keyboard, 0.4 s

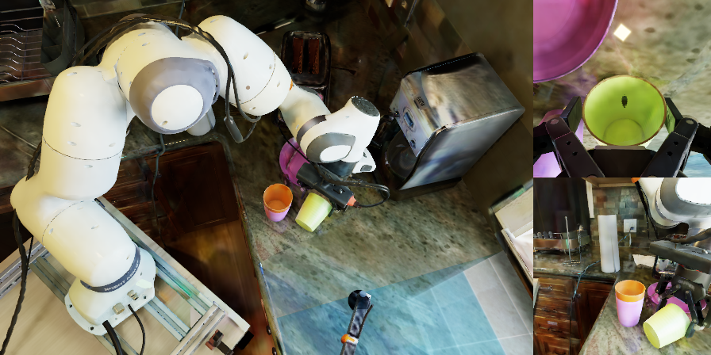R 147 980 421, -20 94 -28, 81 0 -59, 84. Camera 1009, 1 89 46, 100 -1 0

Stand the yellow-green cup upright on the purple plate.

> x47
